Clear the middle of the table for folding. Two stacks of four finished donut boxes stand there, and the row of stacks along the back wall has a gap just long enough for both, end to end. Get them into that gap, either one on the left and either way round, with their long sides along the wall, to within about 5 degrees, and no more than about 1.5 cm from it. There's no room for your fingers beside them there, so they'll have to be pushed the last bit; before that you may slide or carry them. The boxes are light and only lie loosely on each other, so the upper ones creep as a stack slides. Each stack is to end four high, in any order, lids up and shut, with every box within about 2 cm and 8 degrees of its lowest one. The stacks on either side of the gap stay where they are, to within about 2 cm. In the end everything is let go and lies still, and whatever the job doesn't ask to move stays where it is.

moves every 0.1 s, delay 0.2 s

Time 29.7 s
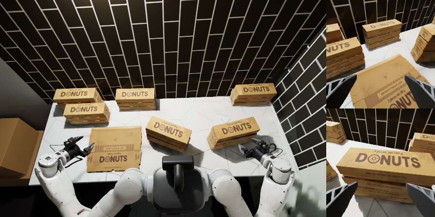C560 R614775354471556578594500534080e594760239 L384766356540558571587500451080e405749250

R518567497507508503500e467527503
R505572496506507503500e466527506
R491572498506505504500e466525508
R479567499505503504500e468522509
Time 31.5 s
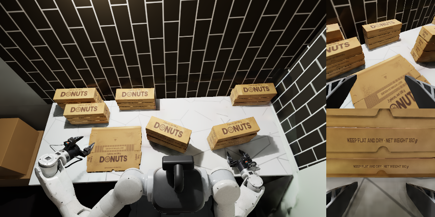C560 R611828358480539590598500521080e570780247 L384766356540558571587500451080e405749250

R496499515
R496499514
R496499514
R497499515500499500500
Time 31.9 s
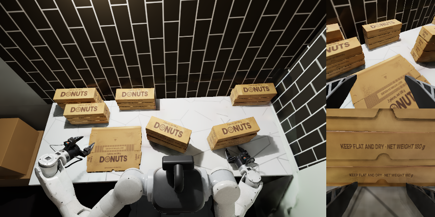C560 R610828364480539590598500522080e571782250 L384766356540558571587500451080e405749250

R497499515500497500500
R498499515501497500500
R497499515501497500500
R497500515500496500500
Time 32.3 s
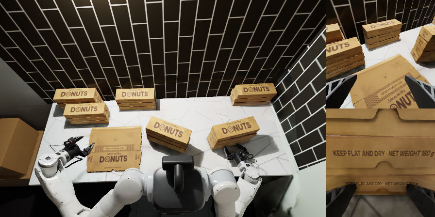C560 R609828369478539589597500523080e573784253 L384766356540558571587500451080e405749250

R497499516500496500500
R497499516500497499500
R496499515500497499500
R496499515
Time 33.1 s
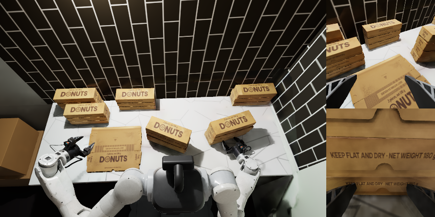C560 R606828381472539588595500531080e579786261 L384766356540558571587500451080e405749250

R495499515
R496500515500498500500
R495499515
R496499514
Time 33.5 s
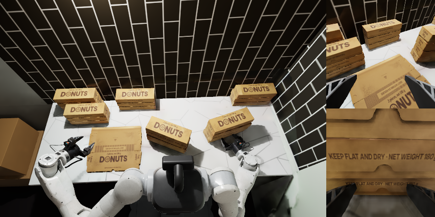C560 R604828386470539587594500533080e581787266 L384766356540558571587500451080e405749250

R495499514
R495500513
R496499509
R497499508
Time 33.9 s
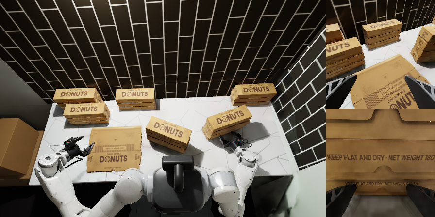C560 R603828392469539587594500534080e582788270 L384766356540558571587500451080e405749250

R497500509
R497500509
R497500509
R497500508
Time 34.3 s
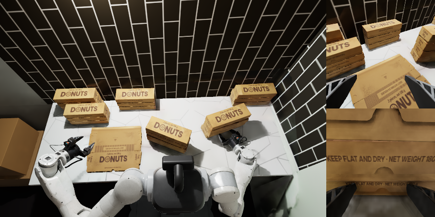C560 R601828395469539587594500534080e582789272 L384766356540558571587500451080e405749250

R497500507
R498500506
R499500504
R499500504
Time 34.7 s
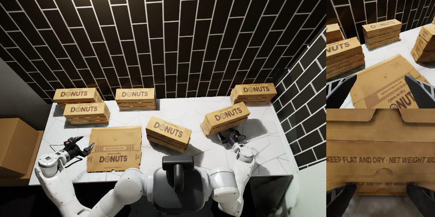C560 R600828398469539587594500534080e582789274 L384766356540558571587500451080e405749250

R498500504
R498500505
R498500504
R499501504
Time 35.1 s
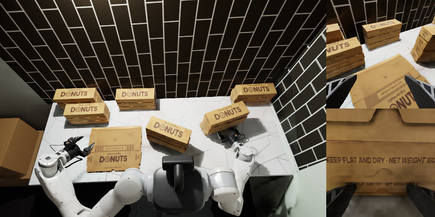C560 R600828400469539587594500534080e582790276 L384766356540558571587500451080e405749250

R499501504
R499500503
R499500502
R499500502
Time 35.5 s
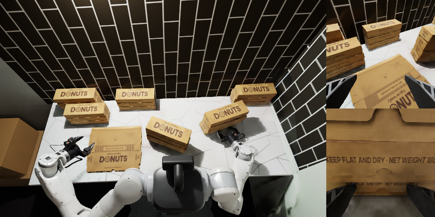C560 R599828401469539587594500534080e582790277 L384766356540558571587500451080e405749250

R499500503
R499501503
R499501503
R499500503
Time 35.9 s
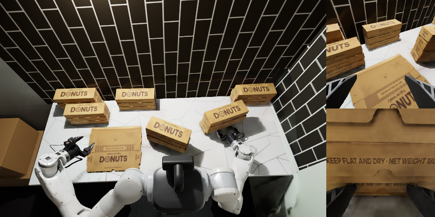C560 R599828402469539587594500534080e582790278 L384766356540558571587500451080e405749250

R499500503
R499500503
R499501503
R499501502
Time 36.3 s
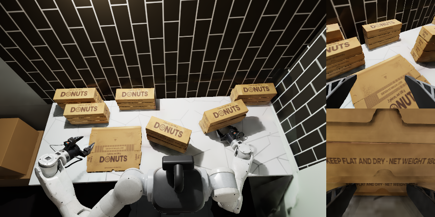C560 R599828403469539587594500534080e582790278 L384766356540558571587500451080e405749250

hold
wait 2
R498500505500501500500
R496500511
R493499514500502500500
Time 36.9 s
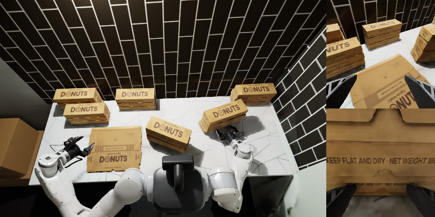C560 R598828404469539587594500534080e582790279 L384766356540558571587500451080e405749250

R493499514
R492499514501502501500 Le499491496
R494499514 Le499490495
R493499513500502500500
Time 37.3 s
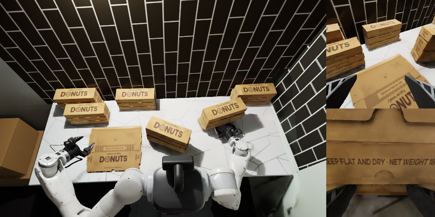C560 R597828409471539587595500531080e581791282 L384766356540557571587500451080e405749250

R494499514500503500500
R492499514
R493499514501502501500
R494499514501503500500
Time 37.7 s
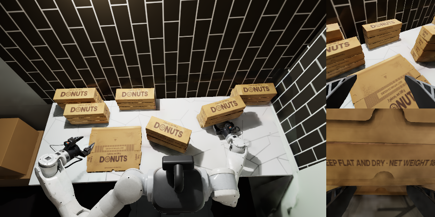C560 R595828414474540588596500528080e579792286 L384766356540558571587500451080e404747249

R493499514500503500500
R492499514500503501500 Le499493497
R493499515500503501500 Le499493497
R493499514500503501500
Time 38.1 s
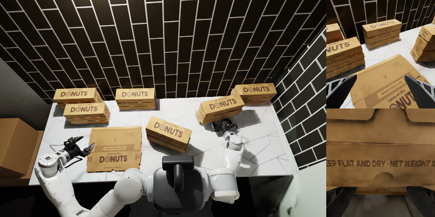C560 R593828420478539589597499524080e577792290 L384766356540557571587500451080e404747249

R494498515501504501500
R494499515501504501500
R493500514500503501500
R494499514500504500500
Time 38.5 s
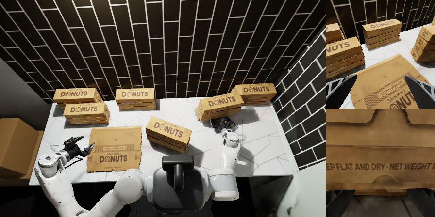C560 R592828425483539590598500519080e574793294 L384766356540558571587500451080e404745249

R494499515500504500500
R493499515500504501500
R494499515500504501500
R494499514501505501500
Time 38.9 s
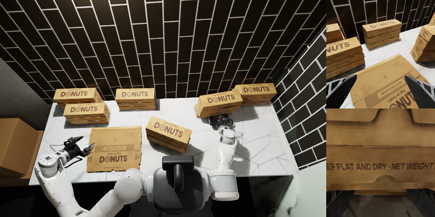C560 R590828431488539591599500513080e571793299 L384766356540558571587500451080e404745249

R494499514501505501500
R493499515500504501500
R494498515500504500500
R496498516 Le499495498
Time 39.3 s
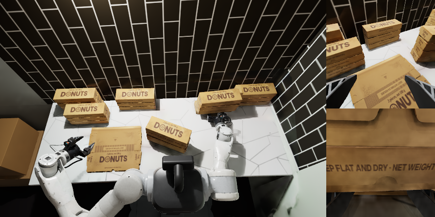C560 R589828436494539592600500506080e568793303 L384766356540558571587500451080e404745248

R496499515 Le499495498
R498498516
R498498516
R499497516
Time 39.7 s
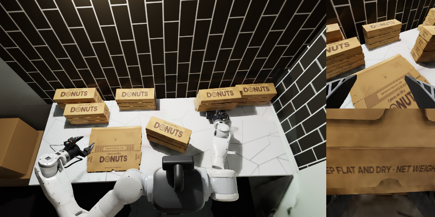C560 R588829442497540592600500503080e566791309 L384766356540558571587500451080e404744248

R499497516
R500497512
R500498507
R501497497
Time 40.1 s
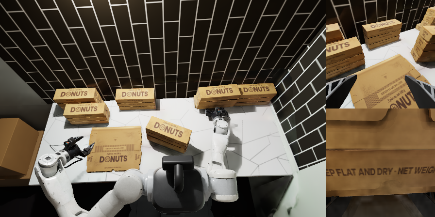C560 R588828448497539592600500503080e567790314 L384766356540558571587500451080e404744248

R501496489
R501497485
R501499484
R500499484
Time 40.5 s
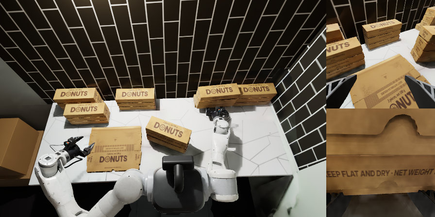C560 R588827446497539592600499503080e567790313 L384766356540558571587500451080e404744248

R500498485
R500494489
R500489493
R500487496
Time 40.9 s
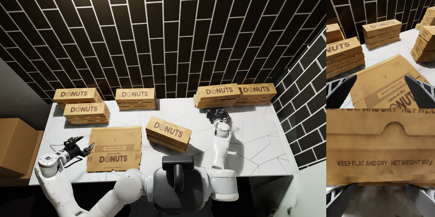C560 R588825441497539592600499503080e566792308 L384766356540558571587500451080e404744248

R499486498
R500486499
R500485500
R500487504
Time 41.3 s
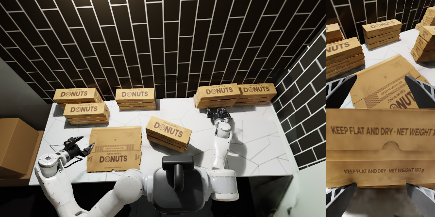C560 R588820440497539592600500503080e566792306 L384766356540558571587500451080e404744248

R500489509
R499491509
R499496511
R500500513
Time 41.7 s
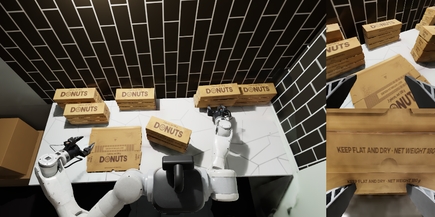C560 R588816442497539592600500503080e566792308 L384766356540558571587500451080e404744248

R500500515
R500499512
R499499509
R500499506
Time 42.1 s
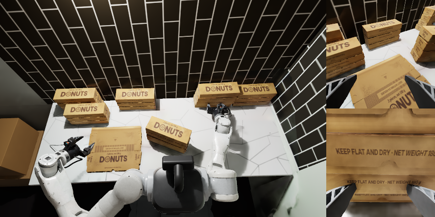C560 R588816446497539592600500503080e567790312 L384766356540558571587500451080e404744248

R500499506
R501496498500500500460 L500500500500500500460
R501494490500500500460 L500500500500500500460
R501495488501500500460 L500500500500500500460
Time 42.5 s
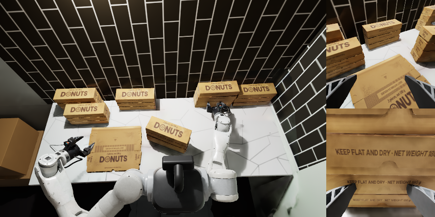C560 R588816448497539592600500503073e567790314 L384766356540558571587500451073e404744248

R501495489500500501460 L500500500500500500460
R500492490500500501466 L500500500500500500464
R500488490500500500483 L500500500500500500480
R500489490
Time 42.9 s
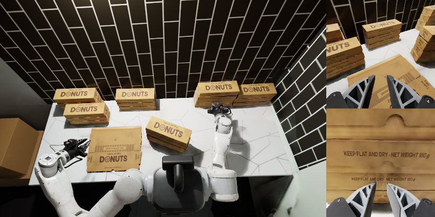C560 R588813445497539592600500503009e567791311 L384766356540558571587500451011e404744248

R500489491
R501491492
R501492492
R501492493
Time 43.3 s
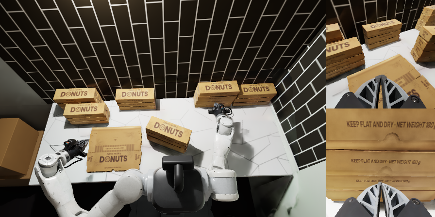C560 R588808441497539592600500503000e567792308 L384766356540558571587500451000e404744248

R500493494
R500495496
R501496496
R501495495
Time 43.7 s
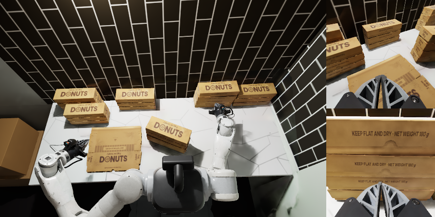C560 R588805439497539592600500503000e567792306 L384766356540558571587500451000e404744248

R501495495
R501495496
R501496496
R501496496
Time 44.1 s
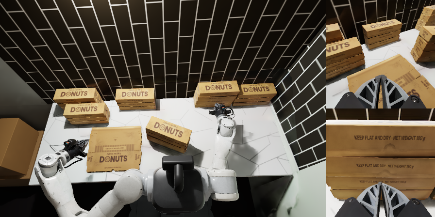C560 R588803438497539592600500504000e567792305 L384766356540558571587500451000e404744248

R501497497
R501497497
R501497497
R501497497
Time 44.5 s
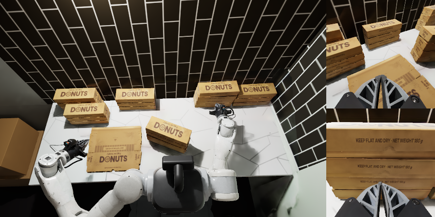C560 R588802436497539592600500504000e567793304 L384766356540558571587500451000e404744248

R501497498
R501497498
R501497497
R501498497
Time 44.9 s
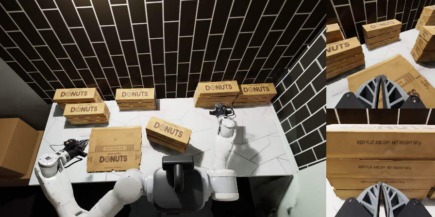C560 R588801436497539592600500503000e567793304 L384766356540558571587500451000e404744248

R501498498
R501498498
R501497497
R501497497
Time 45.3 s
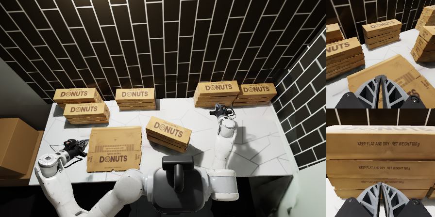C560 R588800435497539592600500503000e567793304 L384766356540558571587500451000e404744248

R501498498
hold
hold
hold
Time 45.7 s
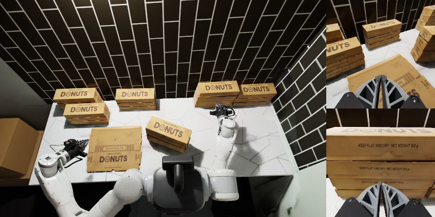C560 R588799434497539592600500503000e567793303 L384766356540558571587500451000e404744248

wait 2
R497502497e498501496
R490510489501497500500e495503487
R479521478501494501500e491505475
R472533465499492501500e488506462
R465539452499489501500e485504451
R462542440498488500500e483500442
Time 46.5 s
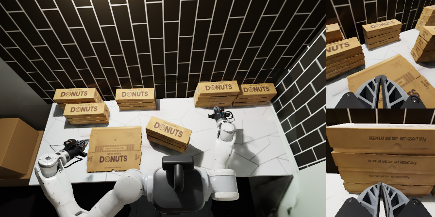C560 R583803429491537592600500509000e565794296 L384766356540558571587500451000e404744248

R460543430497488500500e481495436
R459539422497487501500e480488433
R461535416497486501500e479481432
R465530414496487499500e479474435
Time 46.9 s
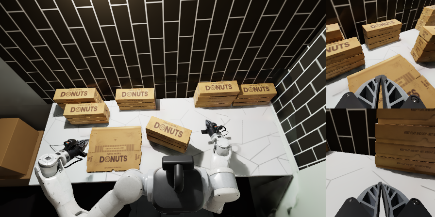C560 R564818403472537589595500530000e557792272 L384766356540558571587500451000e404744248

R469524416496488499500e479469440
R472517421496489499500e481467448
R478512429495490498500e483467456
R482508441495492499500e486470466
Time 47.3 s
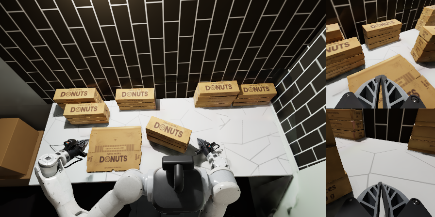C560 R551825376458539582589499546000e549784252 L384766356540558571587500451000e404744248

R488505456497494499500e489476476
R493503472498497499500e493484485
R498502488e496493494
R499500497
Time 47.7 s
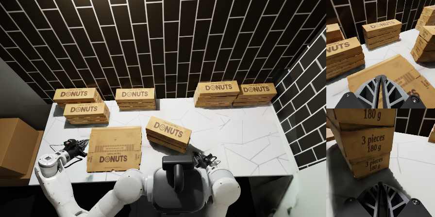C560 R543827355450544575583499556000e544774240 L384766356540558571587500451000e404744248

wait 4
L500502500e500502501
L500508501500500499500e501506502
L502518503501501498500e502512504
L504527505501502496500e503518507
